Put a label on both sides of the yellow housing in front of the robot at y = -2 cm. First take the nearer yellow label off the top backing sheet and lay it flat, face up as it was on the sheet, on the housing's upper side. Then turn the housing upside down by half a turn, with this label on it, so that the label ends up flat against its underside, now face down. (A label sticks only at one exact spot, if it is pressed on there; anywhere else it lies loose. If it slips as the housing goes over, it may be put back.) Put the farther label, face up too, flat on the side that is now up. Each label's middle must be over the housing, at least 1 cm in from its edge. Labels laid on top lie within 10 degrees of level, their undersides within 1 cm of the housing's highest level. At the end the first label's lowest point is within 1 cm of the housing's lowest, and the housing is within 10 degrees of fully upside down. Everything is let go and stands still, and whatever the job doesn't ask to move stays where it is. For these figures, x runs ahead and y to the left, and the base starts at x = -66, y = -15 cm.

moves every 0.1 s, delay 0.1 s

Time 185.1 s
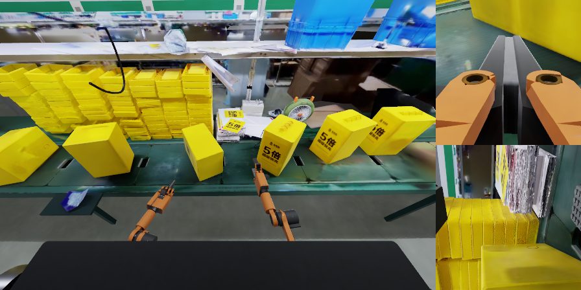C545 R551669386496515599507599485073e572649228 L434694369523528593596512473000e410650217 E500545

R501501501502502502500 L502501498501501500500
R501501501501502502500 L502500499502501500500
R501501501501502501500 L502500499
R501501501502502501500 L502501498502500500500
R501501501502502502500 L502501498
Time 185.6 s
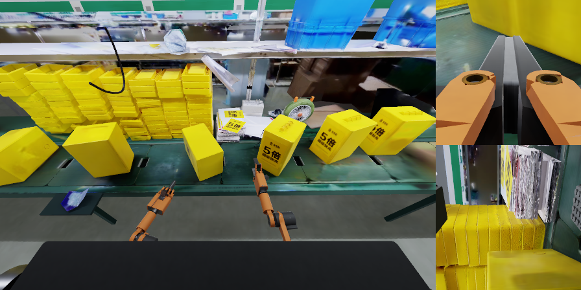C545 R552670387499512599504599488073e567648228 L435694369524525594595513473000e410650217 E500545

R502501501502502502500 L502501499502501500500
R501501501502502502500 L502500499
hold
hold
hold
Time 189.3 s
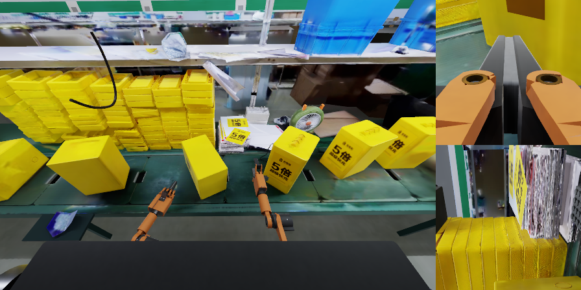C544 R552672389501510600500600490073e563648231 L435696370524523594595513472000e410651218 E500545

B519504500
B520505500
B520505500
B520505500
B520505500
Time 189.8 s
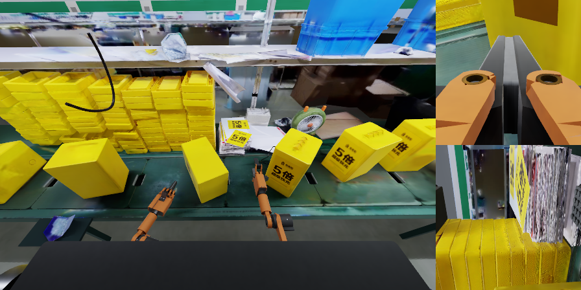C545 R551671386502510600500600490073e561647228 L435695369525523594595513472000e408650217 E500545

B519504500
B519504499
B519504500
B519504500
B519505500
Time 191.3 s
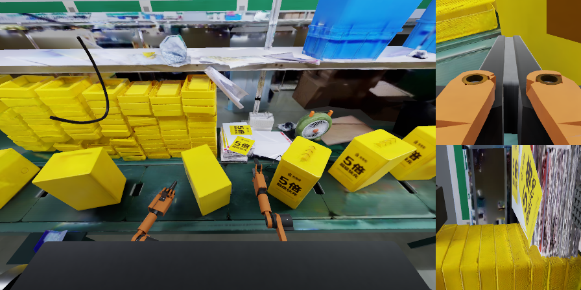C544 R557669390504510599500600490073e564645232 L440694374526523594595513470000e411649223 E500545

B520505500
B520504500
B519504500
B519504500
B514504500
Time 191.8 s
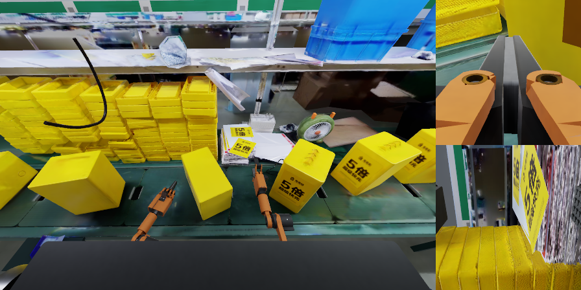C545 R549671386502510600500600490073e558648227 L432696368525523594595513471000e405651216 E500545

B510503500
B505502500
hold
hold
hold
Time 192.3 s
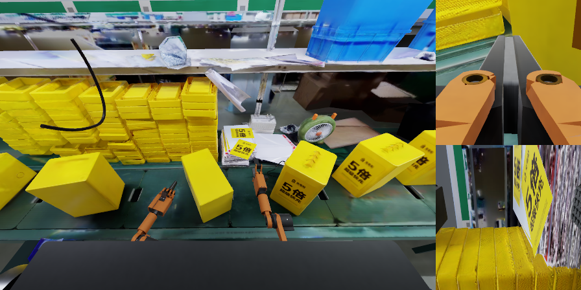C545 R554669383502510600500600490073e563645226 L438694366525523594595513471000e411649215 E500545

R499505504501500500479 L502503505
R498509508502500500479 L503506510501499500500
R498511509502500500485 L503506512
R498509510502499500500 L504506512
R497510510502499500500 L504506512500499500500
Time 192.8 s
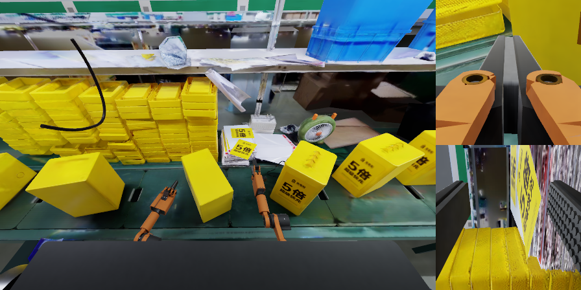C545 R553674386502508600500600492049e562645229 L438696369525523594595514472000e413649218 E500545

R497510510503500500500 L504506512
R498509510 L504506512501498499500
R498508511502500500487 L503505510
R498507512502500500487 L505504509
R498506513502500500491 L504505509
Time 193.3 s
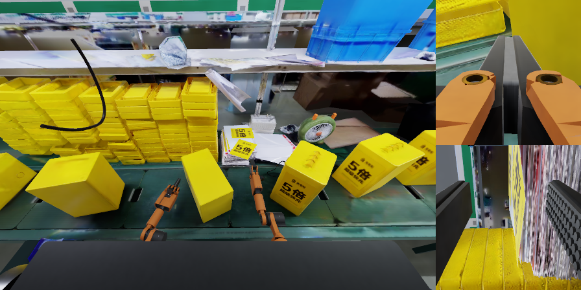C545 R552679392502504600501600496036e563645238 L440700375522522595596513474000e419650225 E500545

R499506513e508501520 L504506509
R499506512502500500500e509501520 L504505508
R499505511 L504504507500499500500
R500503511501500500495 L503504505
R500501511501500500495 L503503503
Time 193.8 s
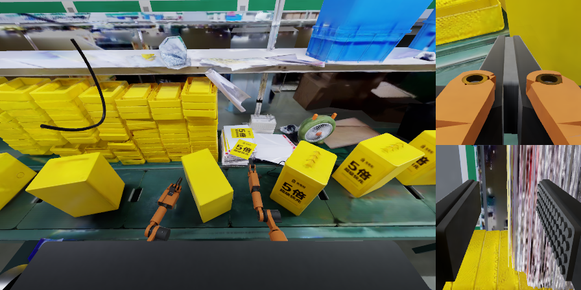C545 R551682397501501600501600499035e565645247 L442702378522522595596513475000e421650229 E500545

R500500510 L503502502
R501500509 L503502502
R501501508 L502502502
R500501507 L502502502
R500500506 L502502501
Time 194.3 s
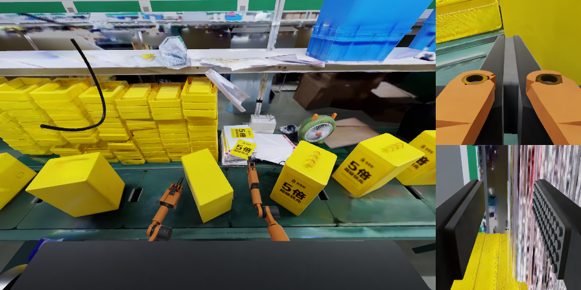C545 R551682402501501600501600499031e565644253 L444704379522522595596513475000e422650231 E500545

R500500505e507501507 L502502501e496501502
R500501505e507501507 L501501501e495501502
R500501505 L501502501
R500500504 L501501501
R500500503 L501501501
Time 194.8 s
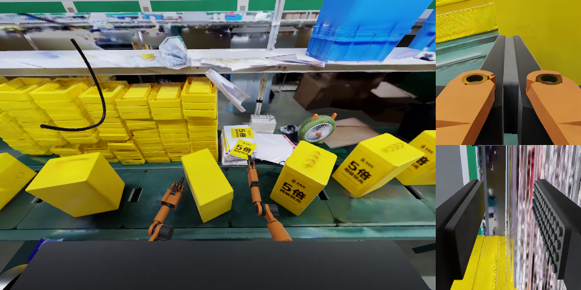C545 R551683404502501600501600499031e567644256 L445704380522522595596513475000e422650232 E500545

L501501501
L502502501
L502502501
L502502501
L502502501
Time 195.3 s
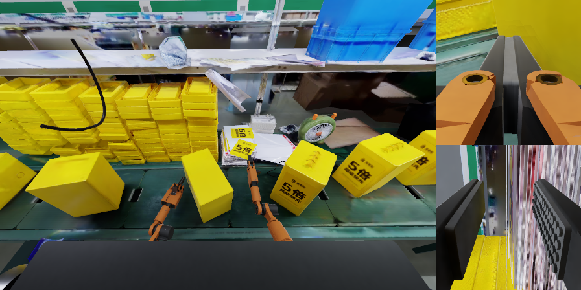C545 R551683405501501600501600499031e567643257 L445705380522522595596513475000e422650233 E500545

L502501501
L502501501
L502502501
L502502501e495501502
L501501501e494501502
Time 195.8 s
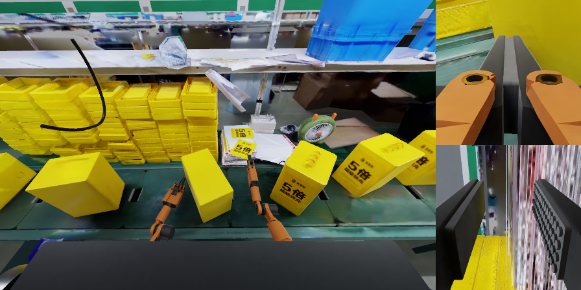C545 R551683405501501600501600499031e567644257 L446706381521522595596514475000e423650234 E500545

Re506502501 L501502501
Re506502501 L502502501
L502501501
hold
hold
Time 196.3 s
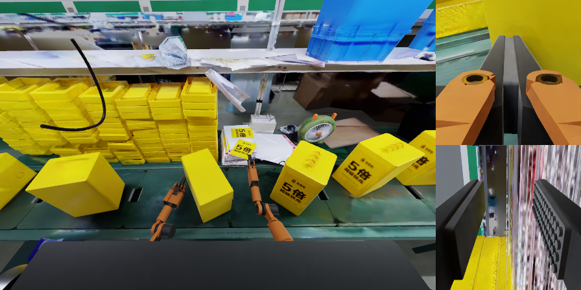C545 R552683405501500600501600500031e569644257 L447706381522522595596513475000e422650234 E500545

hold
hold
L502500501
L505500502
L507501503500501500500
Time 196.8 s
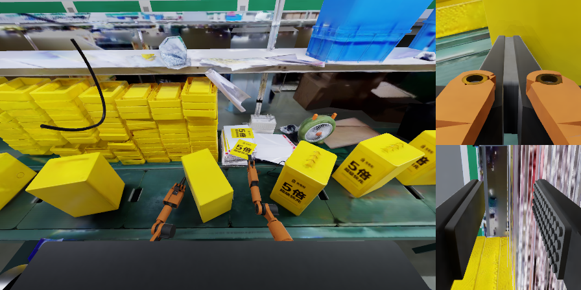C545 R552682405502500600500600500031e569644257 L447707382521522595596513476000e422650235 E500545

L507500503500503500500
L509500503500504500500
L511500504500505500500
L513500505499506500500
L515500505499506501500
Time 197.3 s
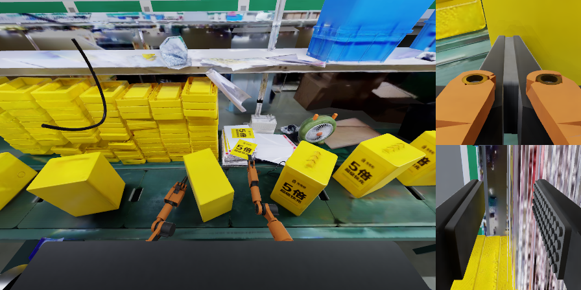C545 R552683405502500600501600500031e569644257 L450707383527522594595512470000e419650238 E500545

L513500505500505501500
L513500505500505500500
L515501505500505500500
L514501504500505500500
L514500504499505500500e486500512
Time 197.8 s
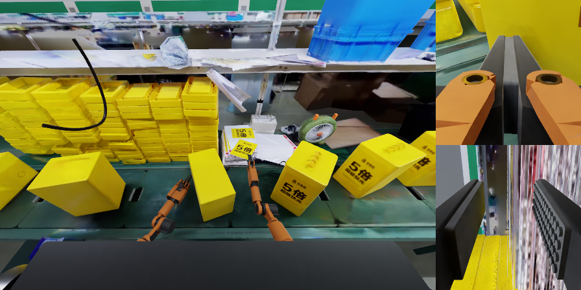C545 R552682405502500600501600500031e569644257 L457707386535523591591512461000e412650244 E500545

L515500505499506501500
L512501504500505500500
L512501504500505500500
L513500504499505500500
L513500504500505501500
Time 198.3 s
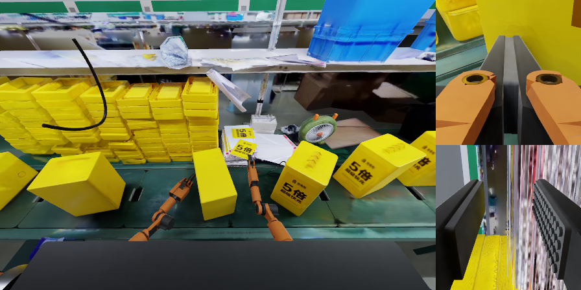C545 R552682405502500600501600500031e569644257 L462707388542524587588512454000e407650250 E500545

L512501504500505501500
L512501504500505501500
L509500503500504500500
L508500502499504500500
L507500502499504501500
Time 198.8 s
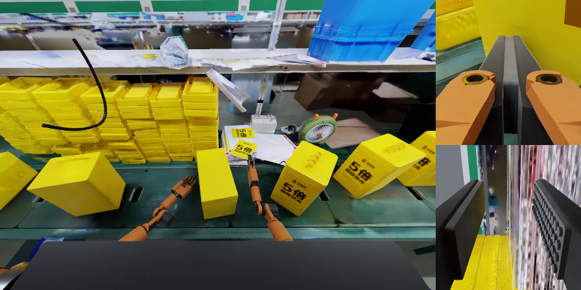C545 R552682405502500600501600500031e569644257 L467707390549524584584512448000e403649256 E500545

L503501501
L498500499
L497501498
L497501499
L498500500
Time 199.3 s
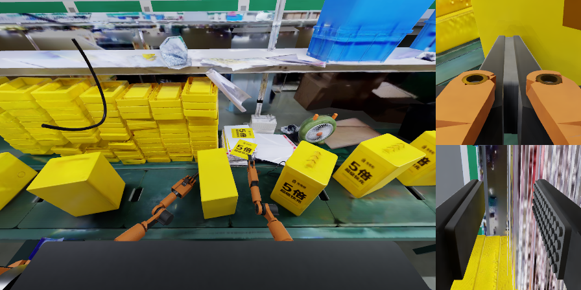C545 R552682405502500600501600500031e569644257 L468706390551525582583512445000e400648258 E500545

L497501499
L497501499
L498501499
hold
L500500500
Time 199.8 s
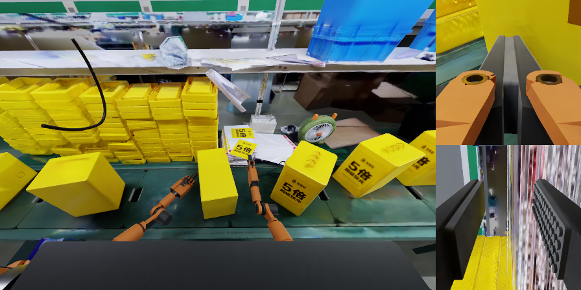C545 R552682405502500600501600500031e569644257 L466706390551525582582513445000e398648258 E500545

L499500500
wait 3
L499500500
hold
hold
L500501500
L499500501
hold
hold
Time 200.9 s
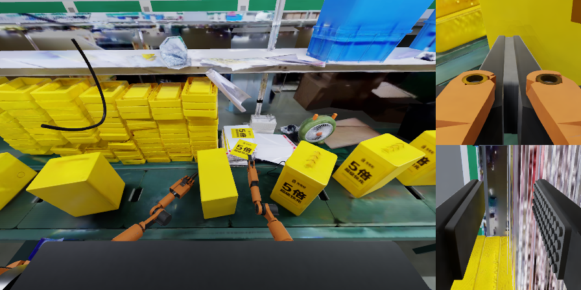C545 R552682405502500600501600500031e569644257 L465706390551525582583512445000e398648258 E500545

L501501500
L502500501
L502500501
L500500500
L500500500
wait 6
R501500500500500500495
R501500500500500500495
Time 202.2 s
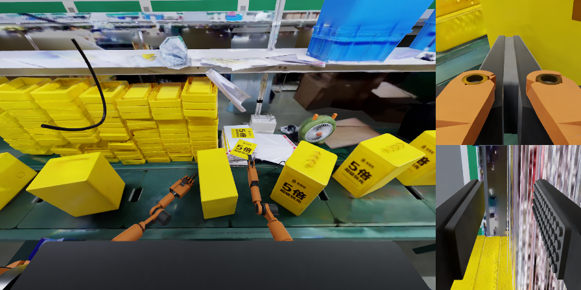C545 R552683405502500600501600500030e569644257 L465706390551525582583512445000e398648258 E500545

R501500500500500500495
R500500500500500500495
R500501500500500500495
R501501500500500500495
R501500500500500500495
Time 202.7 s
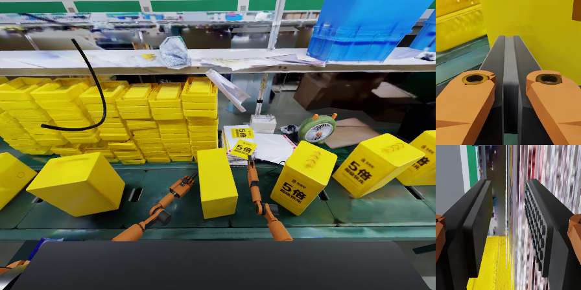C545 R552683405502501600501600499021e569644257 L465706390551525582583512445000e398648258 E500545

R500500500500500500495
R500500499500500500495
R501500500500500500495
R501501500500501500495
R500500500500501500495
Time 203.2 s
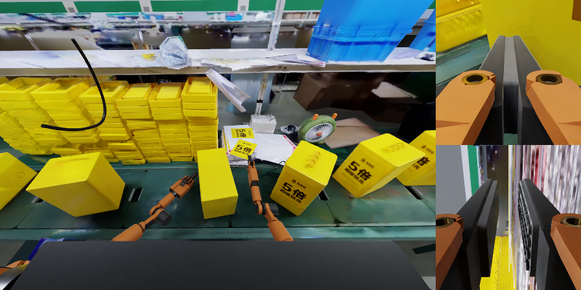C545 R552683405502500600501600500011e569644257 L465706390551525582583512445000e398648258 E500545

R500500500500500500495
R501500500500500500495
hold
hold
hold
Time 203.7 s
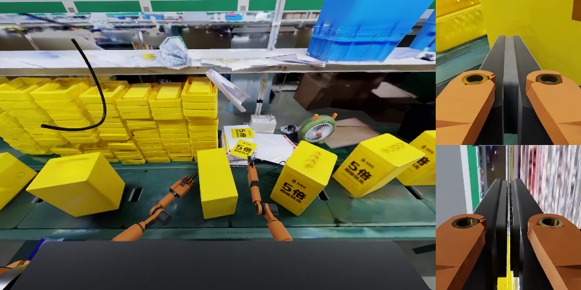C545 R552683405502500600501600500001e569643257 L465706390551525582583512445000e398647258 E500545

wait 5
R501494499e501493500 L501493500e500493500
R501487500e501486500 L500486500e500486500
R500482500e500482500 L500482500e500482500
R500482500e500482500 L501482500e500482500
R500482500e500482500 L501482500e500482500
R501488500e500489500 L500488500e500489500
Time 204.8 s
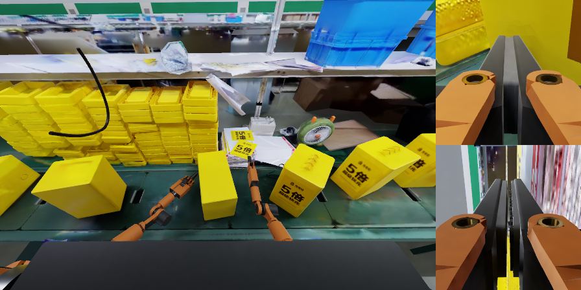C545 R554681407502501600501600499001e571644259 L468705392551525582583512445000e400648260 E500545

R501495500e500496499 L500496500e500496500
Re500499500 Le501499501
Re500499500 Le500499501
Re500499500 Le500499501
Re500499500 Le501499501
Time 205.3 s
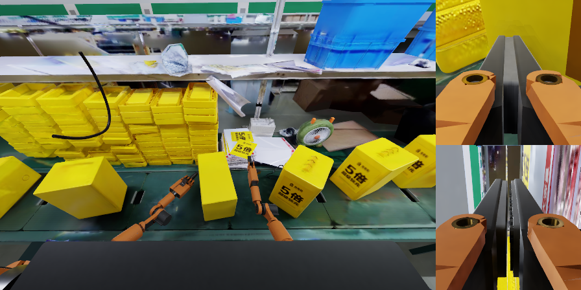C545 R549685408500500600501600500001e569647260 L463709392550525583584512446000e398651258 E500545

hold
hold
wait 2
R501494498 L498499500
R501488497 L496500499500502500500
R501486496 L496500498500503500500
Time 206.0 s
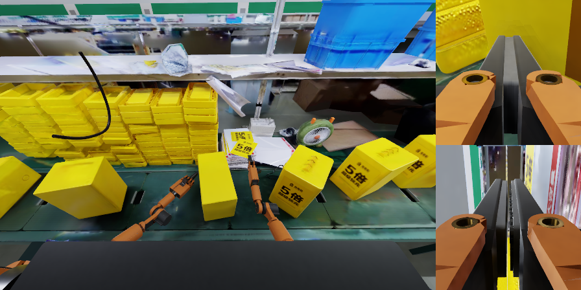C545 R550682409500499600501600501001e569647259 L463709391551525582583512445000e397651259 E500545

R500487496 L495501498500503500500
R500487495 L497501498
R500488493500498500500 L498502497
R500489492e510505487 L499502496500501500500
R500488492 L500502496
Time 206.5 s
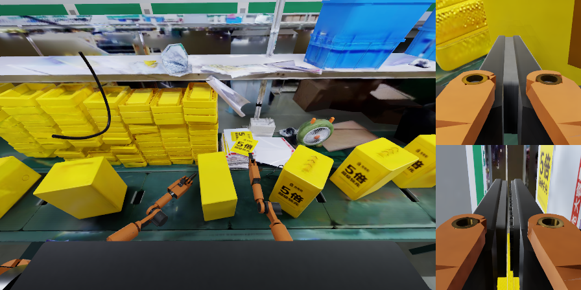C545 R550676406499500600501600500001e569649253 L461709390553525581581512443000e393650260 E500545

R499489493500498501500 L499503496
R498493491500496500500 L500503496
R496495488500495499500 L500504495500501500500
R495496486500494500500 L501503495
R495496486500494500500 L501503495
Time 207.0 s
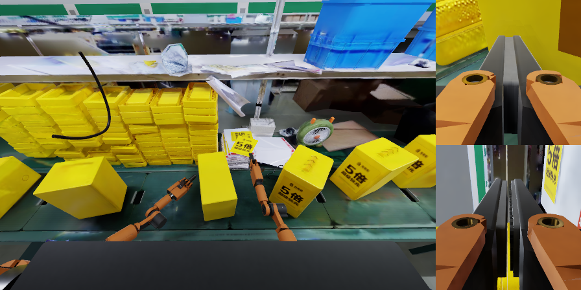C545 R548671401493499600500600501001e576651247 L461711388554525581581512442000e392650259 E500545

R496497489500495499500 L501503495
R496498489500495499500 L501504495
R495499487500494500500 L501504495
R494499487500493500500 L501504494
R494499487500493499500 L502504494
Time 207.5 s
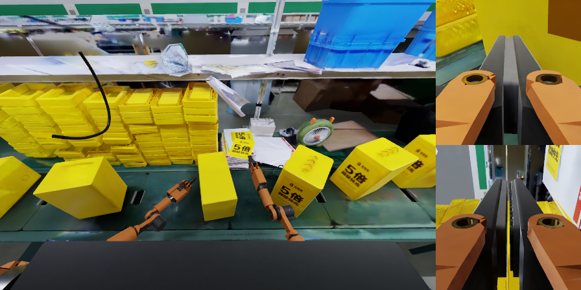C545 R546670395482499598500600501001e587654242 L461713385554525580581512442000e392650258 E500545

R495499487500494499500 L502504494
R494499486500494500500 L502504494
R494499486500493500500 L502504494
R494500487500493500500 L502504494
R495499487500493499500 L501504494
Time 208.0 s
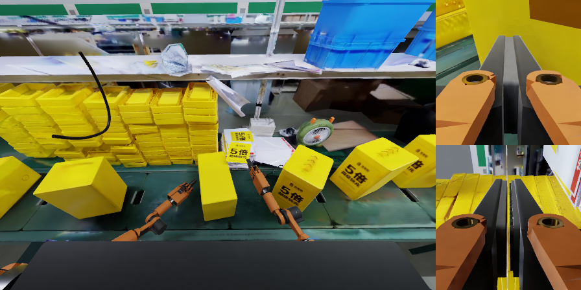C545 R542670387470500595500600500001e601654240 L462716382554525580580512442000e393651256 E500545

R494498487500494499500 L501504494
R495499487500494500500 L502504494
R494499486500493500500 L502504495
R495499487500493499500 L502504495
R494499487500493500500 L502504494
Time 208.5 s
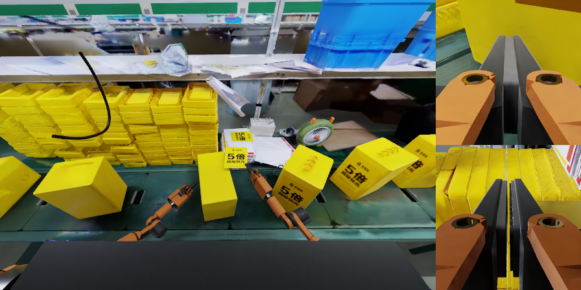C545 R539670379458501591501600500001e615652240 L463718379554525580580512442000e394651254 E500545

R494499487501494500500 L502504494
R495498487501494499500 L501504494
R494498486500493500500 L501504494
R494498487500493500500 L502504494
R494499487500493500500 L502504494
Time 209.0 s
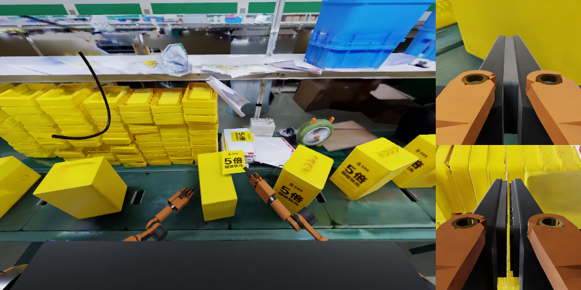C545 R536670372447500585500600500001e626649243 L464720376554525580580512442000e395652252 E500545

R494499487500494500500 L502504494
R494500487500494499500 L502504494
R493500487500494499500 L502504494
R493500488500494500500 L501505494
R493500489500495500500 L501505494
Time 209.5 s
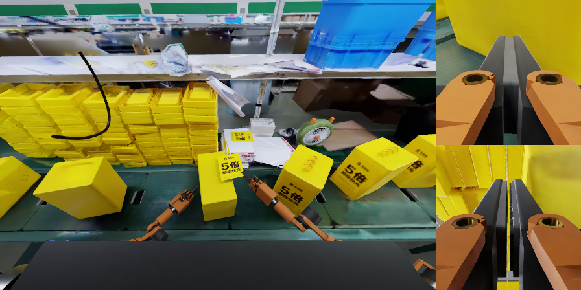C545 R532669366438500578500600500001e633646245 L464723373554525580580512442000e396652251 E500545

R495500491501496500500 L502503495
R494502494 L502503495
R493504496500498500500 L501503495
R493504497e500499505 L501503495
R493504497 L501503496
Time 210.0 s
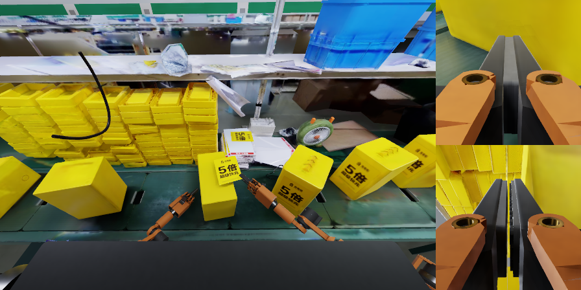C545 R530670363434500575500600500001e635645247 L465725370554525580580512442000e397653250 E500545

R494504497 L501502496
R494503497500499500500 L501502497
R495502498 L501502497
R496502498 L501501497
R497502499 L501501498
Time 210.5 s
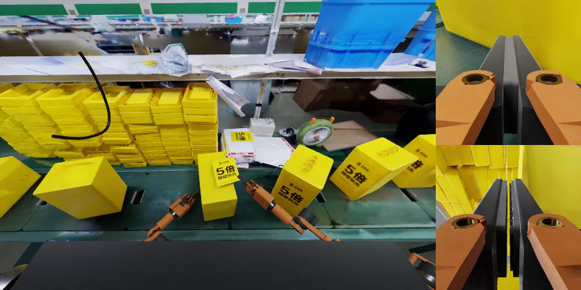C545 R527672362434500575500600500001e634646248 L465726369554525580580512442000e397653249 E500545

R497503499 L501502498
R498503499 L501502497
R498503499 L501501497
R498502500 L501501498
R498502500 L500501498
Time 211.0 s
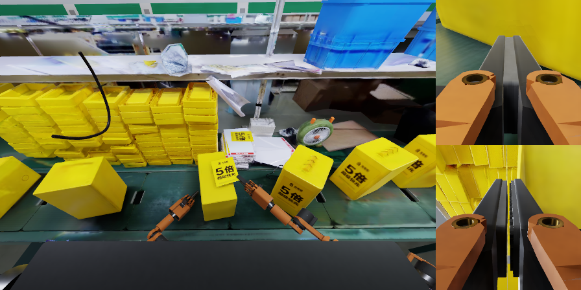C545 R526673362434499575500600501001e632646248 L466727367554525580580512442000e398653249 E500545

R498502499 L500501498
R498502499
R498501499 L501501499
R498501499 L501501498
R498502499 L501501498
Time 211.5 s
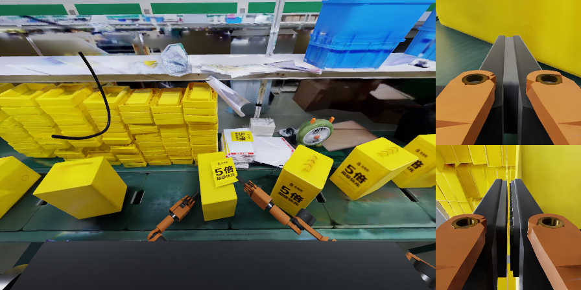C545 R525674362434499575500600501001e631647248 L466728366554525580580512442000e398653248 E500545

R498502500
R498502500 L500500499
R498502499 L500500498
R499502499 L501501498
L501501498
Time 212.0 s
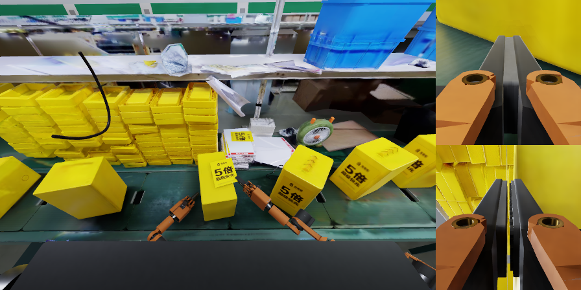C545 R525675362434499575500600501001e630647248 L466728366554525580580512442000e398653248 E500545

hold
hold
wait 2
R501500498500499500522
R502500497500499500522
R507500496500500500520
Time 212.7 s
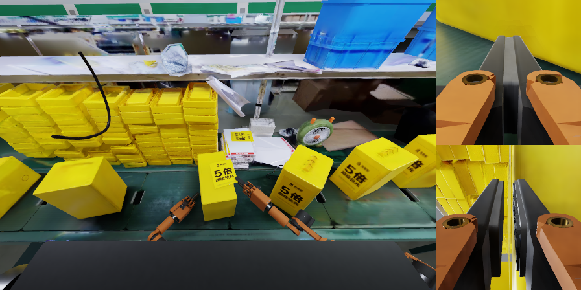C545 R524675361433499574500600501012e631647248 L466729365554525580580512442000e398653248 E500545

R511500494500500500506
R510500494
R511500495
R513501495
R514501495
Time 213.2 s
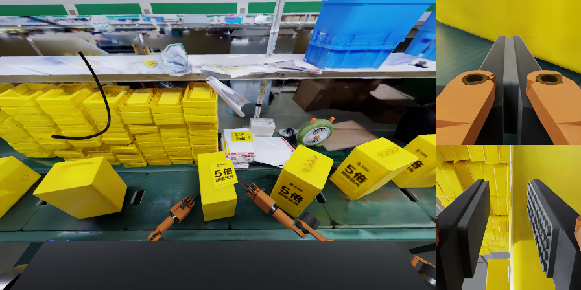C545 R530676358433500574501600501024e635645246 L466729365554525580580512442000e398653248 E500545

R512501495
R508505501499500499495
R506509506498499498495
R505510507498499498500
R502509510498499498495
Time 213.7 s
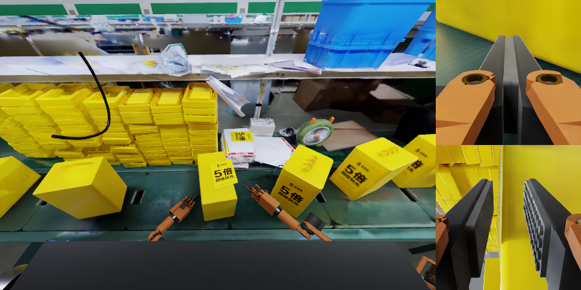C545 R534679358432502573502600499019e638644246 L466729365554525580580512442000e398653248 E500545

R499509511498499499495
R498508511499499499495
R497508511499499498500
R498508511
R499505508499500499500
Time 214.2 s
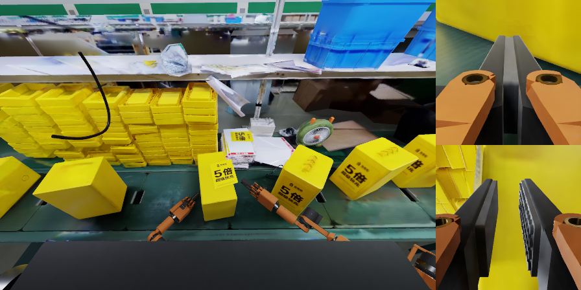C545 R534684363431506572505600496013e638643252 L466729365554525580580512442000e398653248 E500545

R498506507498499499495
R497507509499499499495
R497508511499499498500
R496508510
R497507511499499499500
